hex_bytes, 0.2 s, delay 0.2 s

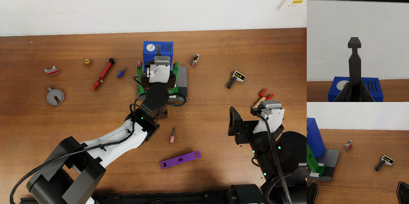R 265 523 186, -5 36 93, 100 0 5, 79. L 20 527 361, 2 -3 100, 100 -3 -2, 11. Camera 787, 1 93 37, 100 -1 0

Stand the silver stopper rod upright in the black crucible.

80080080080080080037B7BD7FE7FB801805808FFF
